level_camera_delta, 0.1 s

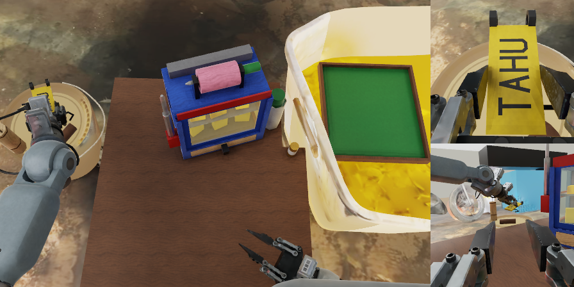R 69 829 135, -85 -14 51, 52 0 86, 33. L -461 901 504, -39 53 76, 92 15 36, 50. Camera 969, 0 92 40, 100 0 0

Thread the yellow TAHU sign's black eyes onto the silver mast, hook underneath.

R500500500500500500501 L521456479509517518459
